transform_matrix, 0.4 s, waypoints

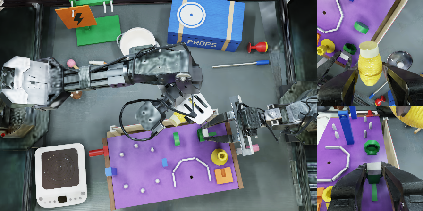R -74 -110 178, -14 93 -35, 99 14 -2, 22. L -27 -49 246, -18 -4 -98, 75 64 -17, 38. Camera -163 12 949, 21 1 -98, -2 -100 -1
right matrix: -0.031 0.990 -0.139 -0.074 0.348 0.142 0.927 -0.110 0.937 -0.019 -0.349 0.178; gripper: 0.022
left matrix: -0.635 0.751 -0.182 -0.027 0.768 0.639 -0.042 -0.049 0.085 -0.167 -0.982 0.246; gripper: 0.038

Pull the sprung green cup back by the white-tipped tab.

right matrix: -0.031 0.990 -0.140 -0.074 0.347 0.142 0.927 -0.110 0.937 -0.020 -0.348 0.178; gripper: 0.017
left matrix: -0.354 0.912 -0.206 -0.059 0.934 0.355 -0.035 -0.063 0.042 -0.205 -0.978 0.239; gripper: 0.000
